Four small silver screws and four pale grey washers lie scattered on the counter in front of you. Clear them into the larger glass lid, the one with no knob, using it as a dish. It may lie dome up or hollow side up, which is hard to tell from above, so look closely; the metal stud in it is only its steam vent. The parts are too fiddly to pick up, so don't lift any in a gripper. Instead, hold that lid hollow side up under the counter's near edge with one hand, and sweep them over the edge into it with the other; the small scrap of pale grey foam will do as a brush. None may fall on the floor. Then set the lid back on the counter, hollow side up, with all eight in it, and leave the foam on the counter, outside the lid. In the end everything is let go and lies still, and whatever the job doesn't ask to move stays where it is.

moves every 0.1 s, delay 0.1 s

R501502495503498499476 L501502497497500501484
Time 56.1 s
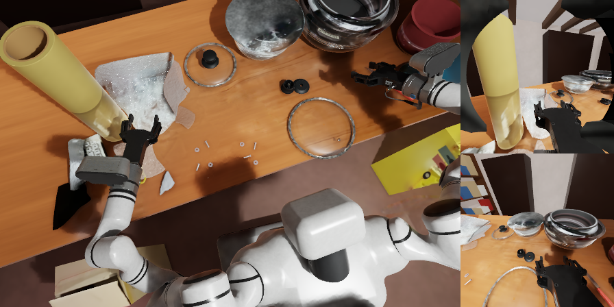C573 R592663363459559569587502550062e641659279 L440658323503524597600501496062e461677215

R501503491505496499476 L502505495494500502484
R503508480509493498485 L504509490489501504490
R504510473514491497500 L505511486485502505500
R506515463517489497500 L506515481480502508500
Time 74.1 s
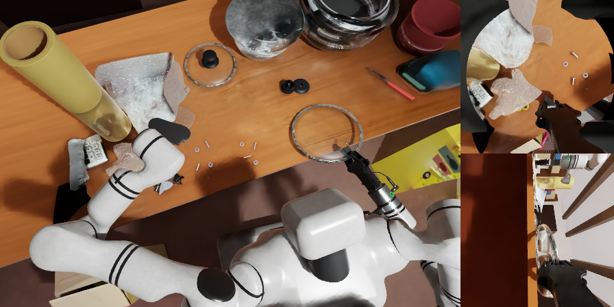C573 R584687313442495582504400497012e625656207 L450696288484599504596517476030e430622246

R505443509496479493491 L503492511501481499490
R502443509494478491492e558450532 L503497511501478499490
R500449507491481487492e548438533 L504500512501477499490
R498456504490484483492 L504500512502478499490
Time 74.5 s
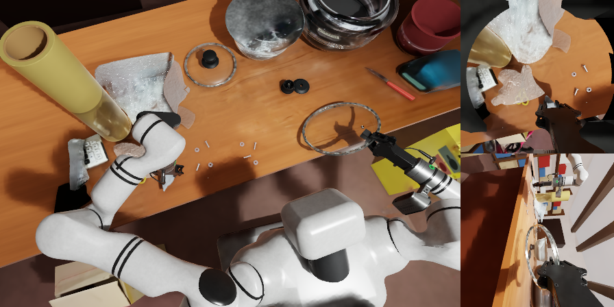C573 R590668318425512566492401508009e647637216 L451694292484599501599516506030e432621251

R496462501488486481492 L504500512502477499490e507496512
R496467500486487480492 L504500512501477499490e507495512
R495475498485490479492 L504498514501477498490
R495481497484493479492 L505499513502477498490
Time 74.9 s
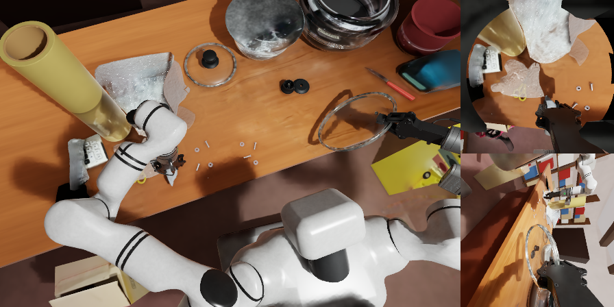C573 R592655321424540552466408520009e656608228 L452694295486599498592514536030e434620255

R495488494477501482492e480443526 L504500512501477499490
R496492493472509485492e480457527 L504500512501478499490
R497496493470515486492 L504499512501477499490
R499498494469521486492 L504500511501477499490
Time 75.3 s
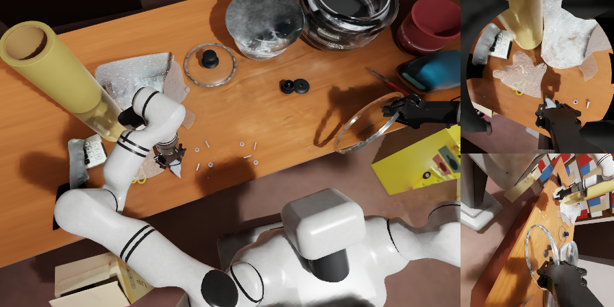C573 R593648322444574536447434553009e648583241 L454694301489599495572511568030e438621260

R499501493471523485492 L504500512501477499490
R499503492473523484492 L504500512502477499490
R498504492474531485492 L504500512502477499490
R497504492475539486492 L504500512501477498490
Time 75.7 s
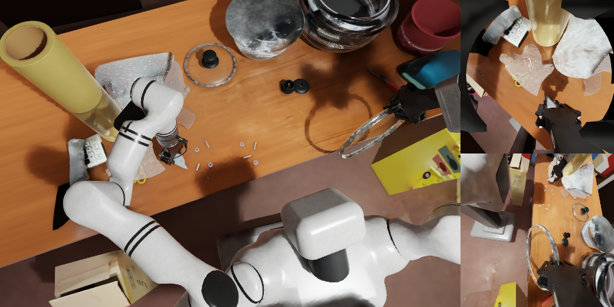C573 R594647322472594519469473591009e642575259 L455694305493600494544509589030e440621263

R496503492481541490492 L505499513501477498490
R497502493486542494492 L505499513502476499490
R498501493489547499492 L505500513502477499490
R499500493492550502492 L504500512501477499490
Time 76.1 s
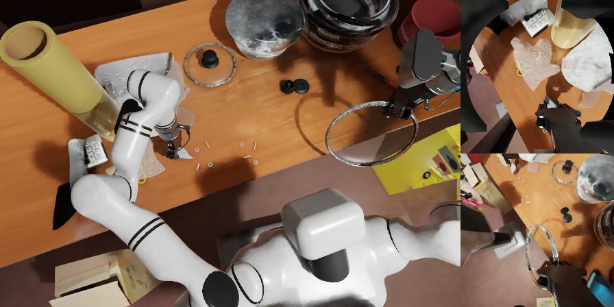C573 R593648322490599506534497594009e635574274 L456694310497600494511506599030e443621266

R502503488494548506492 L504499512501477499490
R505507483496546510492 L505499513502477499490
R515517473496545519492 L505500513502477498490
R521523465498545526492 L504500513502477498490
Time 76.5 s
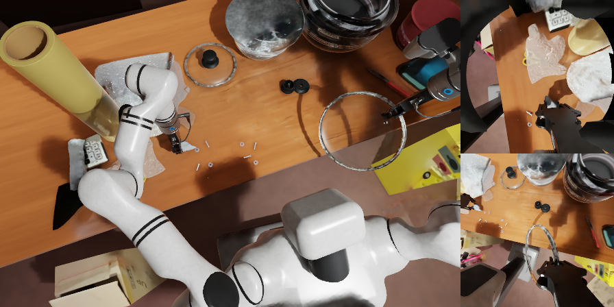C573 R595651319483598509587511548009e638575266 L458695314500600495476504597030e445622269

R526527459497539530492 L503500511501480499490
R523527460499531532492e514535411 L504499509501483499490
R518529461497529532492e508540429 L503499507501488499490
R508528463497524533492 L502499505501493500490
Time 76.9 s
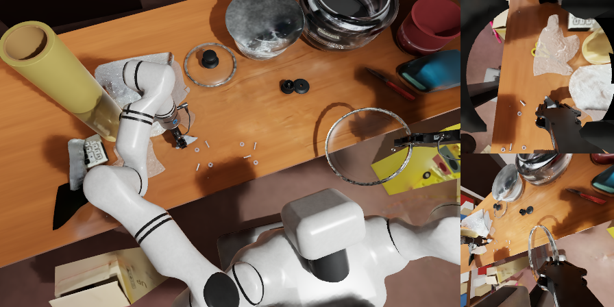C573 R607664304454586521588547499009e647584235 L459695318503600497451504587030e447622270

R500530465496521532492 L501499503500496500490
R498533466496518530492 L501499502
R494533467502509528493
R494534468509502525493
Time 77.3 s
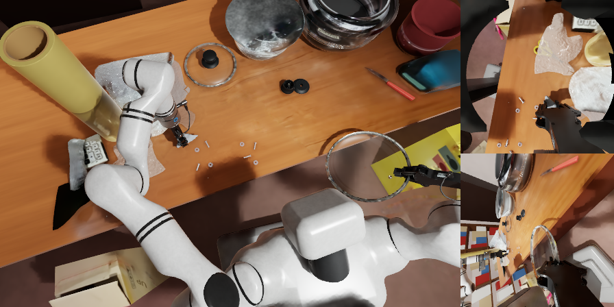C573 R612681289432565533559576473009e648603218 L459695319504600498446504584030e448622271

R493531472511500523493
R493528474510501522493
R492517482508501517493e494557503
R491508489506500513493
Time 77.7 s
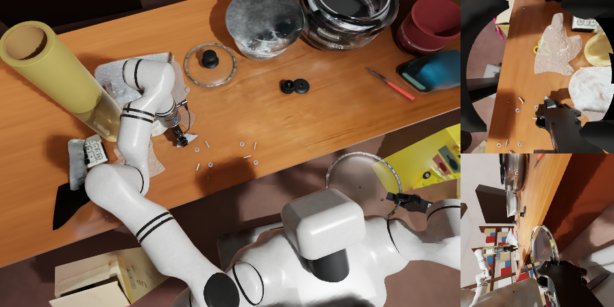C573 R614697276419542541538591480009e649629214 L459695319503600498446504584030e448622271

R492496497506499509493
R492492500503498505493
R493489502503498504493
R494489502503498503493
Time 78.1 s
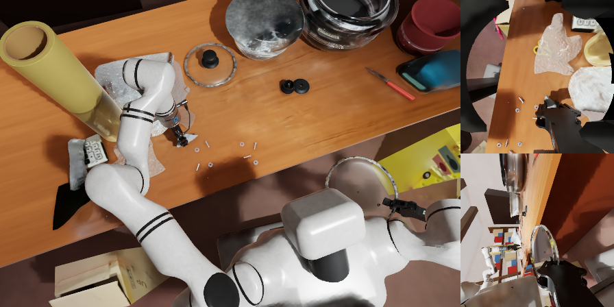C573 R613700273417536542531593483008e647638215 L459695319503600498446504584030e448622271

R494489502503499503493
R493489501503499503493
R496493501502499502493
R498496501
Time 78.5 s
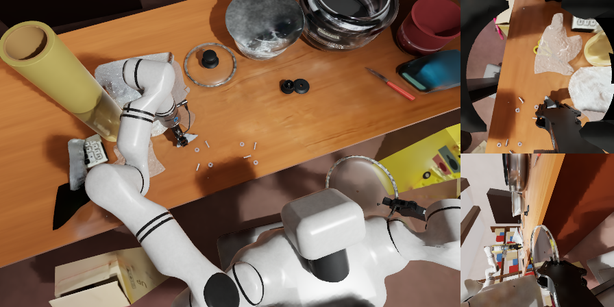C573 R612699273416534542530594485008e647638215 L459695319503600498446504584030e448622271

R499497501
hold
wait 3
R496504500499500499493
R493509500498500498493
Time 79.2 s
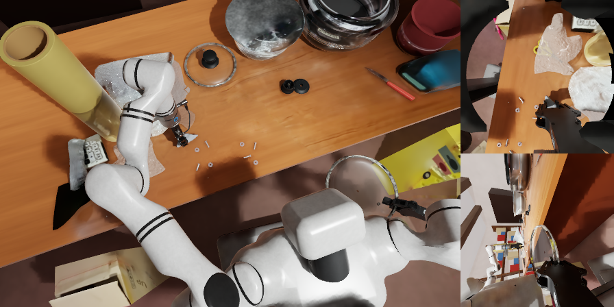C573 R611698274415533542529594486008e647638215 L459695319503600498446504584030e448622271

R491524500498500496493
R489535499498500496493
R487544502
R487547506
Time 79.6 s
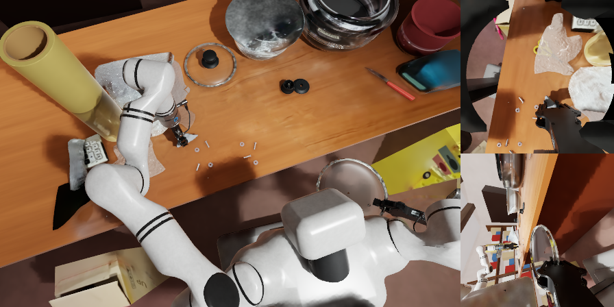C573 R608708274417537541534593484008e646641215 L459695319503600498446504584030e448622271

R479538515499497500493
R471527521499495500493
R461512529501493500493
R456505533500492500493
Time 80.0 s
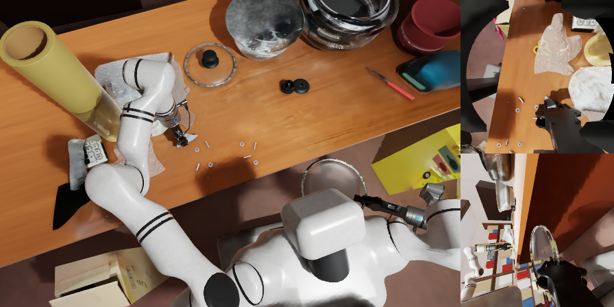C573 R599721280416539537535592484008e645651221 L459695319503600498446504584030e448622271

R452499531501491500493
R452500526501491500493e497518518
R448500513501492500493e492518510
R446500505502493500493
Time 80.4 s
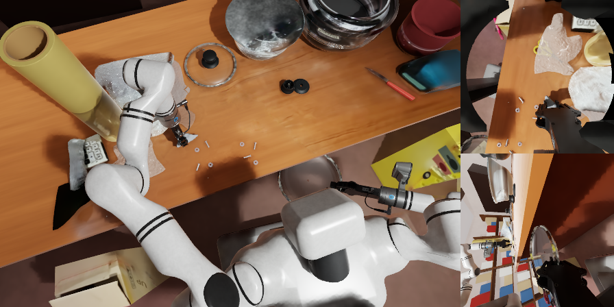C573 R580722290412539527536592487008e644656226 L459695319503600498446504584030e448622271

R444499493501494500493
R444499490501495500493
R443499486501495500493
R444500487501496500493
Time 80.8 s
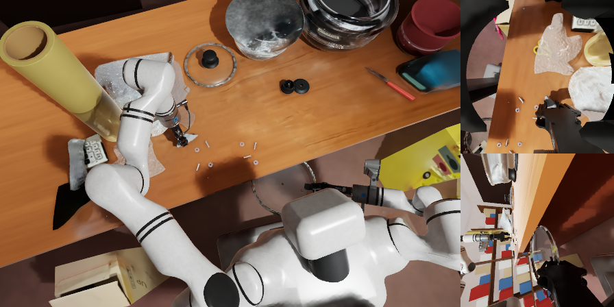C573 R557722287410539519538592491008e640661226 L459695319503600498446504584030e448622271

R444498488501496501493e481516498
R443498488501496501493e480518501
R442497488502495501493
R442497488502495500493
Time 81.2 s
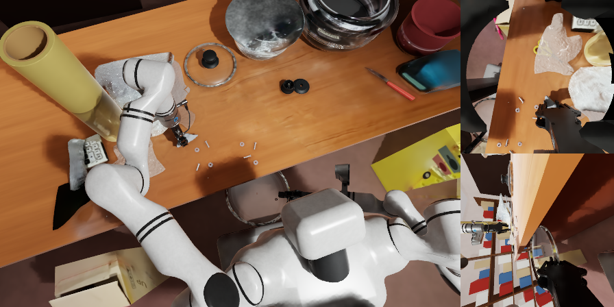C573 R535722280409539513538592493009e634667226 L459695319503600498446504584030e448622271

R447496491502496500493
R451495492503497501493
R465496497502498501493
R475496499
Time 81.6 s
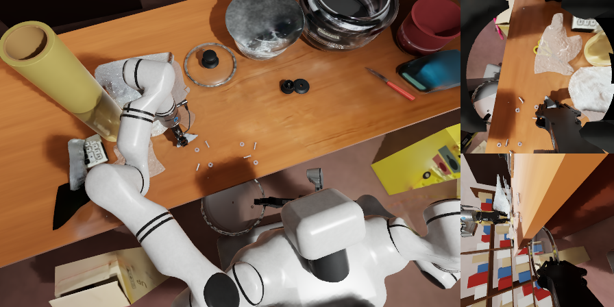C573 R516722274408539507539592495009e627673229 L459695319503600498446504584030e448622271

R488498502
R494498501
R498499503
R498499503
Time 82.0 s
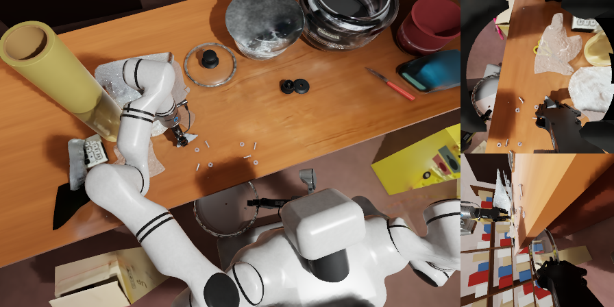C573 R512722274408538507538592496009e624675230 L459695319503600498446504584030e448622271

R498499503
R498499503
R499499502
hold
hold
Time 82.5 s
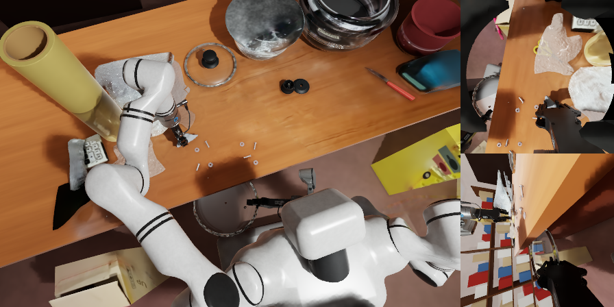C573 R511721274408538507538592496009e624675230 L459695319503600498446504584030e448622271

L502505500500502500490
L503510500500503500490
L503514500500504500490
L503516500500504500490
L505512494
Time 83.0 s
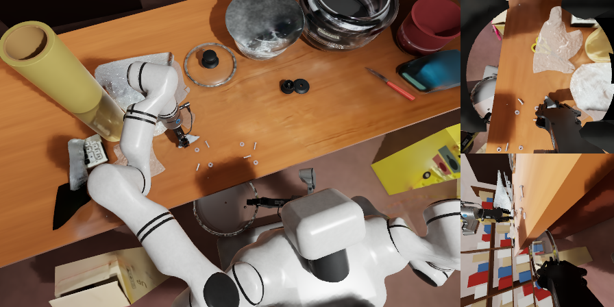C573 R511721274408538507538592496009e624675230 L460698320503600498450503587030e448624270

L507507488
L511502478
L514501471
L515501468
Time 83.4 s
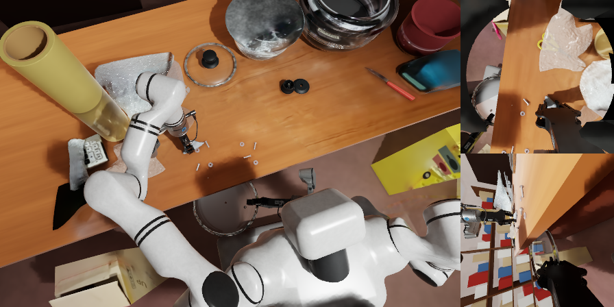C573 R511721274408538507538592496009e624675230 L464700314503600498450503587030e445627267

L515501468
L515501468
L515501468
L515501467
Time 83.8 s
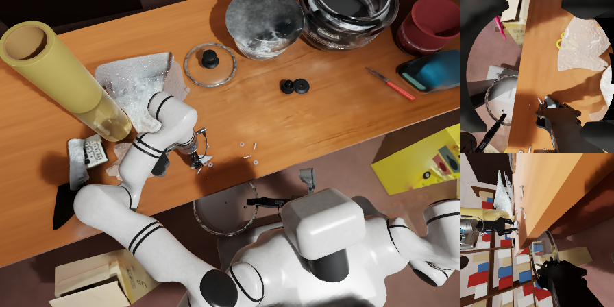C573 R511721274408538507538592496009e624675230 L471700302503600499450503587030e440630262

L516501466
L516502467499506500490
L515502469499510500490
L514502468498511500490
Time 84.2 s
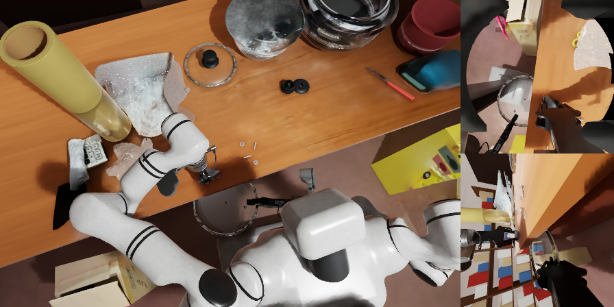C573 R511721274408538507538592496009e624675230 L477700291503600500454501589030e438631259

L513502467498512500490
L511500470498509500490
L509499471498505500490
L504490486e496485499
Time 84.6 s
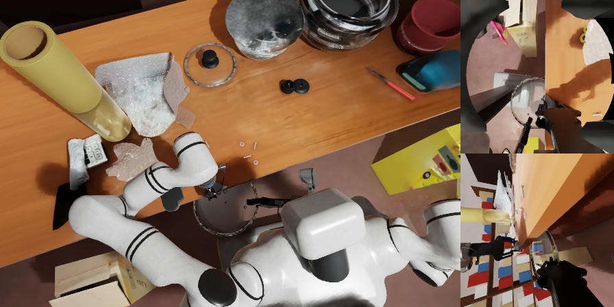C573 R511721274408538507538592496009e624675230 L483700280503600498466503594030e437631258

L500482500e497476501
L494483524501501500490
L491488540
L489494552500500500490
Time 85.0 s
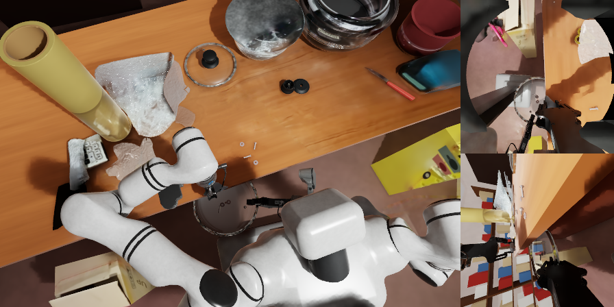C573 R511721274408538507538592496009e624675230 L482695284503600498469503595030e438626260

L489498556499502500490
L490500559
L491501559500501500490
L492501558501502500490
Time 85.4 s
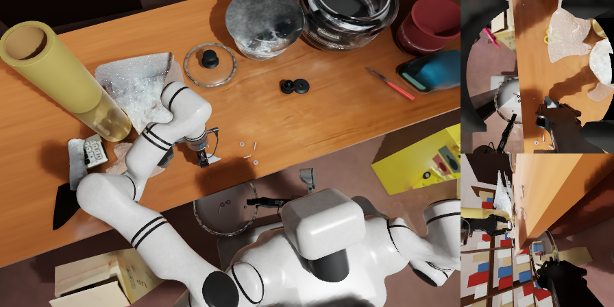C573 R511721274408538507538592496009e624675230 L477694306502600497473504596030e446623268

L492500558
L494499545500500500490
L497499532
L501500516
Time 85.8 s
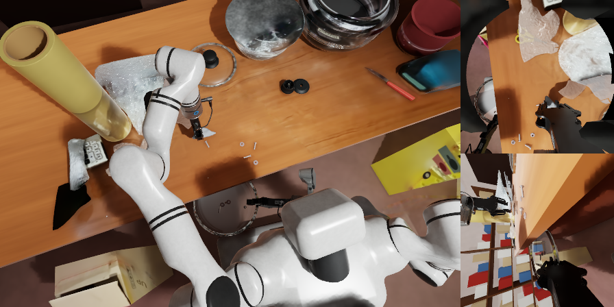C573 R511721274408538507538592496009e624675230 L472694326502600497476503597030e458619278

L502500505
hold
hold
hold
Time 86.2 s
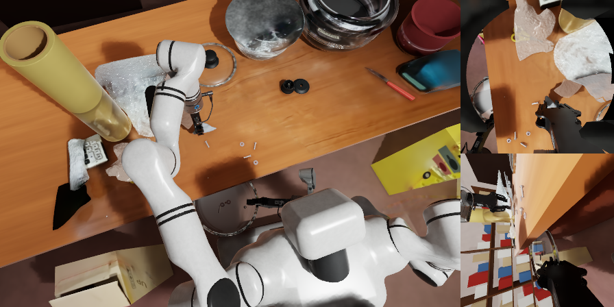C573 R511721274408538507538592496009e624675230 L473694329502600497475503597030e463618280

L500506500
L500511500
L500516500
Re507499508 L499517499
Re508499509 L502512491
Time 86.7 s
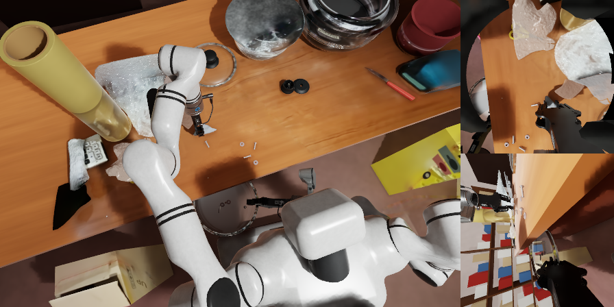C573 R511721274408538508538592496009e624675231 L473698329502600498475503597030e462620279

L504506484
L505502474
L506501467500499500490
L506501463
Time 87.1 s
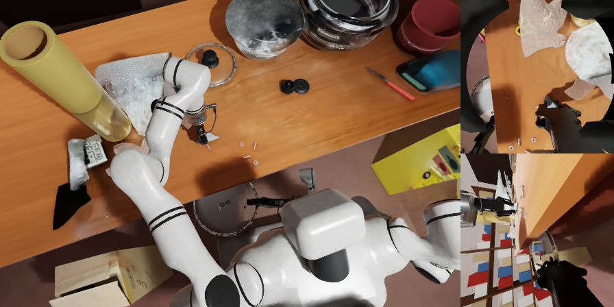C573 R511721274408538507538592497009e626675232 L476700322502600498473503596030e455624276

Re507499508 L506501463500500500490
Re507499509 L507501463
L508500463499500500490
L508500463
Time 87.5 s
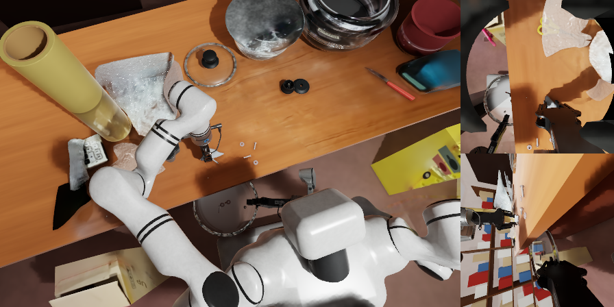C573 R511721274408538507538592497009e627675234 L479701307503600498472503596030e446627269

L508501464e489511487
L508501465e490510488
L508502466
L508501468
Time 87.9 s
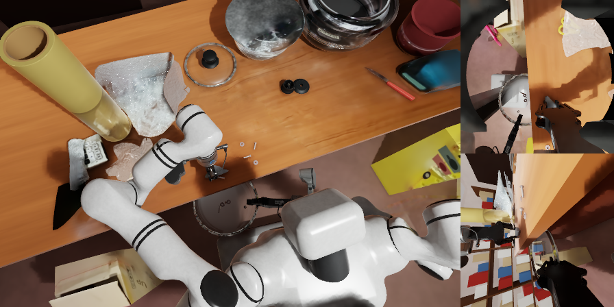C573 R511721274408538507538592497009e627675234 L483701294503600497471503596030e442630264

Re505499507 L507500469
Re505499507 L507500471
L506500473
L504491485
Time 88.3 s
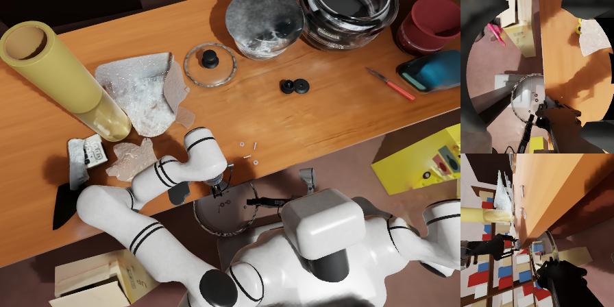C573 R511721274408538507538592497009e628674236 L487701282503600497472503596030e441631262

L501482496e497479502
R505500501 L504482519501496500490e505476510
R510500502500501500493 L508485536501492500490
R520501505500503500493 L515492549501489500490
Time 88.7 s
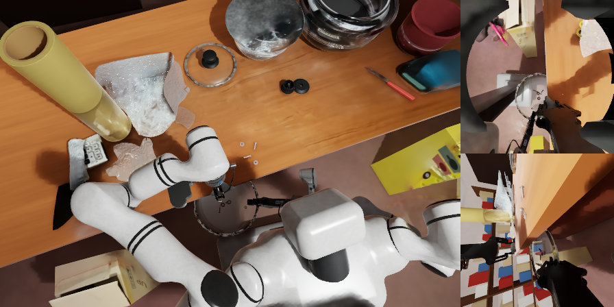C573 R512721274408538507538592497009e629674236 L488696281503600496470504595030e441626263

R528500508500505500493 L518498554500488500490
R537501510499506500493 L520500557500488500490
R540501508499506500493 L520500556500488500490
R538502506498506499493 L521500556501488500490
